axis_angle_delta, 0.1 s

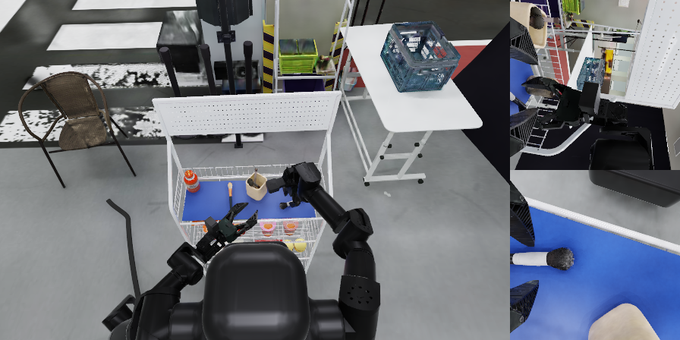R 570 -152 66, 1 8 -100, 95 32 3, 54. L 467 13 193, 70 -71 -1, -70 -70 14, 54. Camera -97 -11 1277, 57 1 -82, -2 -100 -2

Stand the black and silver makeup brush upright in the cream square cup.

right position: 0.3 -0.7 -0.4; rotation: -0.94 0.34 0.01 2.8; gripper: 5.4
left position: 0.3 0.1 1.0; rotation: -0.47 -0.86 0.22 1.2; gripper: 5.4
